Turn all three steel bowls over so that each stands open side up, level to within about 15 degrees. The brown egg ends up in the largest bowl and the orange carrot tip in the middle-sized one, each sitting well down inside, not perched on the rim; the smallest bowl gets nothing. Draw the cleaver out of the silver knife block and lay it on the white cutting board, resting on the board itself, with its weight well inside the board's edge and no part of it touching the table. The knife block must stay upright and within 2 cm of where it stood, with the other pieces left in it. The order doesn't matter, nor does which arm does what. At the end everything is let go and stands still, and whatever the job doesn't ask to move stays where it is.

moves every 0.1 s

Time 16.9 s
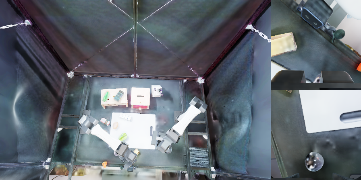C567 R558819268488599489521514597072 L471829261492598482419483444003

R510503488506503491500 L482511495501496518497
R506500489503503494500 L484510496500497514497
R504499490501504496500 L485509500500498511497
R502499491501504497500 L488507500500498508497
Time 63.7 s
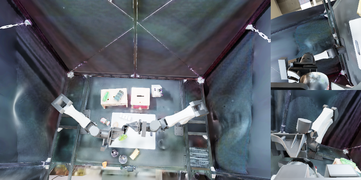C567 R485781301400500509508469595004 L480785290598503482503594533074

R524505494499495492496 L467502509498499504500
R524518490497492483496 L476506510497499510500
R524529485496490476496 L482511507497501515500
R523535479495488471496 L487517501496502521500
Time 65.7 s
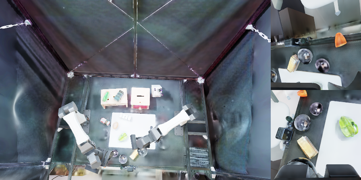C567 R511814267456587479483515597004 L455810254538589477412543522060

R533532474497502468496 L474518466504487524500
R532532477497504468496 L474519469505485523500
R530529481498505470496 L476518472506484520500
R526521486498503476496 L482514481504487514500
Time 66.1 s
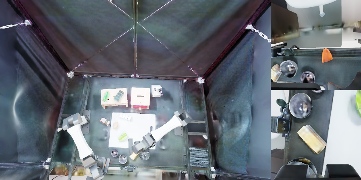C567 R516823261478595479493520598004 L448816244518597487403520514060

R522518490498503479496 L485513486504487512500
R519515491498503482496 L488512488504488510500
R516515492499504483496 L492512484503488509500
R515514494499503485496 L494512485502490507500
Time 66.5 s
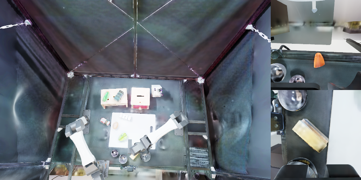C567 R518827259489597480501520598004 L444819242507600495400508504060

R514514496499502487496 L495511488502491505500
R512512497498501490496 L497510490502492503500
R511513497498500491496 L499510489501492502500
R511514497498499492496 L501511489501493502500
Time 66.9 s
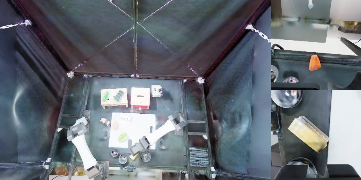C567 R519829259493598481504520598004 L442822241501600500400501498060

R510516497499499492496 L501511488501493502500
R510516497499499493496 L502511488500493501500
R510514498498499493496 L504508489499495500500
R510512498498499494496 L505506491498496499500
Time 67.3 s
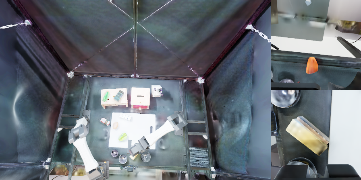C567 R519831258494598481505520598004 L441824241497600503400498494060

R510511499498498494496 L506504490498497498500
R511511499499498493496 L506504490497498497500
R512511500499498493496 L507504490497498497500
R512510500499498493496 L507504490497498497500
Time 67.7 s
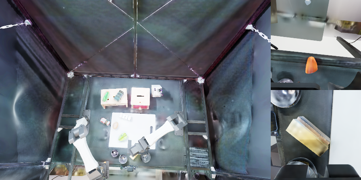C567 R520832258495598480506520598004 L441824241497600503400497493060

R511509500499498494496 L507504490497498497500
R507505500499499496496 L506503491497499497500
R504502501 L504502494498499497500
R502502502 L503500497
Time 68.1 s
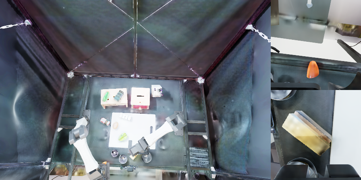C567 R522833257499598478506522597004 L442825238498600500400498491060

R501502502 L502500499
R501501502 L502499501
R501501502
R501501502
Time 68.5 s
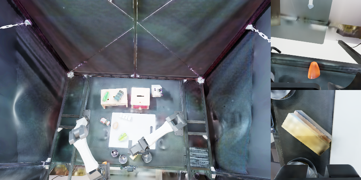C567 R522833258499598478506522597004 L442825238500600500400500491060

R501501502
R500501502
R501501502
R501501502
L499500502
L499500502
L499500502
L499500502
hold
R500500500501500500522 L499509502500499501500
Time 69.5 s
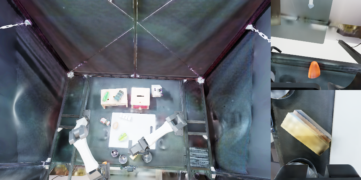C567 R522833258499598478506522597005 L443825238500600500400500491060

R500500500501500500522 L500518503500498501500
R500499500501500500519 L499528502
R498498498 L499534501
R497485499 L501532498
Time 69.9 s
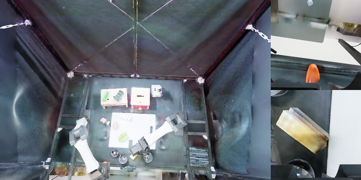C567 R523834259501598480506520598026 L442831240499600502400499491060

R496473500 L502529496
R493459503499498503500 L502520495
R490449504498496506500 L502512495
R491455504498496506500 L501507497
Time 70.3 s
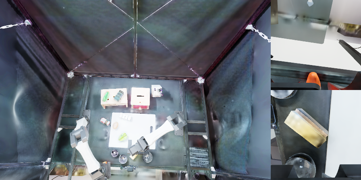C567 R522826260501598481504519598026 L442836239499600501400499491060

R483463513499497507514 L500506499
R475472521501498508514 L500506500
R467477528502499509507 L499506501
R462482530502500509510 L499504501
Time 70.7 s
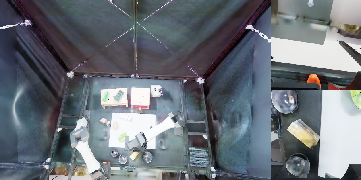C567 R515819266496598482502518598043 L442837239500600500400500490060

R461487529503500509511 L500503500
R461492528503500507505
R473496519502500505500
R473496519502500505509
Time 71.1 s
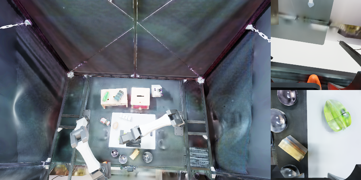C567 R505818276491599485504515599053 L442837239500600500401500490060

R470494521502500505510
R462493524502501506506
R469493519501501506500
R471493521502501505509
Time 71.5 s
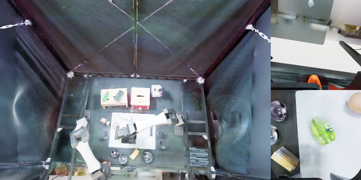C567 R496818283488599488506513599064 L442838239500600500401500490060

R470492522502500505509
R462492524502500506505
R471493519502500505500
R473493522502500505500
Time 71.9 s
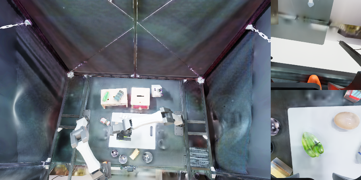C567 R487818290484598490507511599072 L442838239499600500401500490060

R472492523503499505500
R465491526503499505500
R472492520502499505500
R474493523503499504500
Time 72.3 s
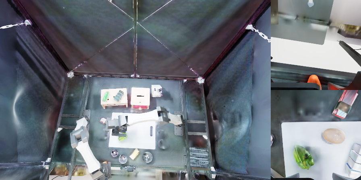C567 R478817297480598493506509599072 L442838239499600500401499490060

R476495522503498503500
R470494522503497505500
R474496519503497504500
R481500517503497503500
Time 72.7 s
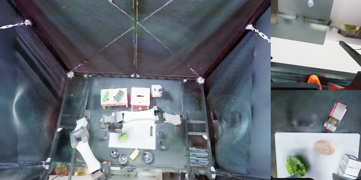C567 R470817304477597495504506600072 L442838239499600500401499490060

R485502513503496503500
R488504509503496503500
R487503507503496503500
R485501506502497504500
